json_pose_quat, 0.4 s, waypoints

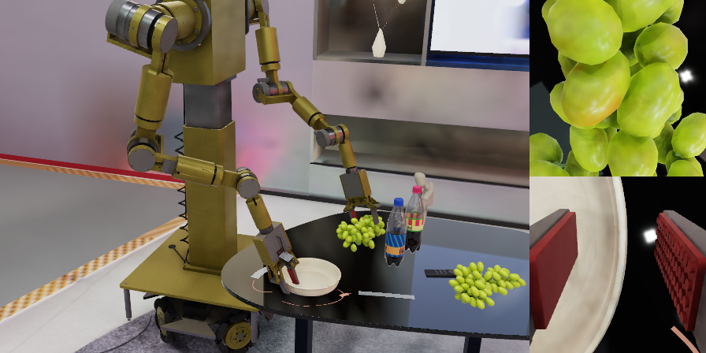R 358 -267 35, 31 18 -93, -40 -87 -30, 37. L 524 186 54, 34 -17 -92, 83 -42 38, 83. Base. Camera 733 -1735 934, -28 90 -34, 96 30 0
{"right": {"position": [0.358, -0.267, 0.035], "rotation": [0.124, -0.957, 0.226, -0.134], "gripper": 0.037}, "left": {"position": [0.524, 0.186, 0.054], "rotation": [0.166, 0.835, 0.514, 0.101], "gripper": 0.083}, "base": [0.000, 0.000, 0.000]}

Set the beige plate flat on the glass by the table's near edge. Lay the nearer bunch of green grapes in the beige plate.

{"right": {"position": [0.359, -0.267, 0.036], "rotation": [0.125, -0.956, 0.226, -0.135], "gripper": 0.000}, "left": {"position": [0.524, 0.188, 0.054], "rotation": [0.165, 0.835, 0.515, 0.106], "gripper": 0.015}}
